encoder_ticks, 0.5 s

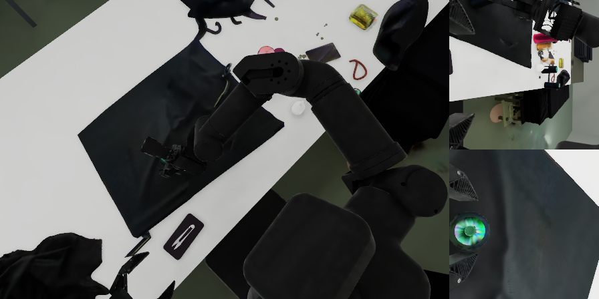R joints 84 -164 -54 -98 -135 3 -44, 486 40 104, 46 20 -87, 40 -92 0, 70. L joints 2 109 -52 -114 50 -47 -42, 221 240 253, 3 -91 -41, -100 -3 0, 100. Camera 195 31 994, 18 -18 -97, -71 -71 0
3001,186,1438,931,515,2079,1550,70,2074,3290,1456,753,2617,1514,1573,100

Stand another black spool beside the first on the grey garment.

2960,210,1419,889,488,2097,1529,70,2074,3290,1456,753,2617,1514,1573,100
